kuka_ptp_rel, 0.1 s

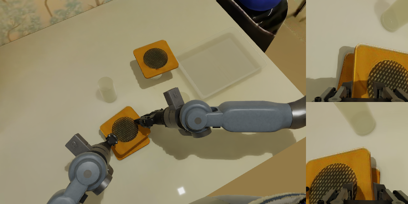R joints -14 46 -46 112 108 -18 44, 455 8 77, 45 47 -76, 25 -88 -40, 31. L joints 39 -38 16 -124 -120 8 -66, 422 130 80, 47 -22 -85, 30 -87 40, 32. Camera 131 82 971, 38 -15 -91, -38 -93 0

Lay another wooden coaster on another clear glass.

R: PTP_REL {A1 -0.72, A2 0.14, A3 0.53, A4 -0.14, A5 -0.29, A6 -0.24, A7 0.02}
R: GRIP(29.9)
L: PTP_REL {A1 0.11, A2 0.03, A3 0.01, A4 0.12, A5 -0.09, A6 0.00, A7 0.10}
L: GRIP(30.2)
